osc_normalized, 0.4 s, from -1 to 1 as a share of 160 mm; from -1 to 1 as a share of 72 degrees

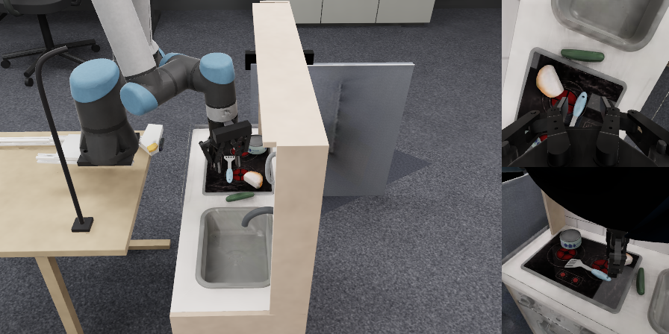R 315 -35 70, 6 3 -100, -93 -37 -6, 46. Camera 358 -1011 805, 1 79 -61, 100 -2 0

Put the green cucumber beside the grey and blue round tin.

[0.023, -0.152, 0.046, -0.034, 0.008, 0.431, -0.08]
